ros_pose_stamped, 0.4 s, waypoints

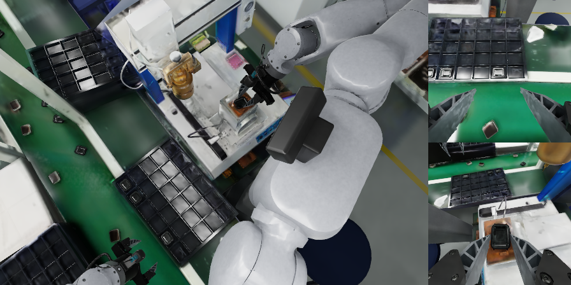R 210 -195 181, 29 48 -83, 86 -51 0, 33. L 223 365 85, -13 -39 -91, -95 30 0, 81. Camera 97 167 1010, 14 -23 -96, -85 -52 0
right_pose: {position: {x: 0.2103, y: -0.1945, z: 0.1813}, orientation: {x: -0.831, y: -0.473, z: -0.254, w: 0.144}}
right_gripper: {position: 0.0332}
left_pose: {position: {x: 0.2234, y: 0.3651, z: 0.0846}, orientation: {x: 0.579, y: -0.788, z: 0.122, w: 0.169}}
left_gripper: {position: 0.0811}

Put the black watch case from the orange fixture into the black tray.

right_pose: {position: {x: 0.2102, y: -0.1945, z: 0.1862}, orientation: {x: -0.830, y: -0.475, z: -0.254, w: 0.144}}
right_gripper: {position: 0.0232}
left_pose: {position: {x: 0.2233, y: 0.3654, z: 0.0851}, orientation: {x: 0.580, y: -0.787, z: 0.124, w: 0.169}}
left_gripper: {position: 0.0826}
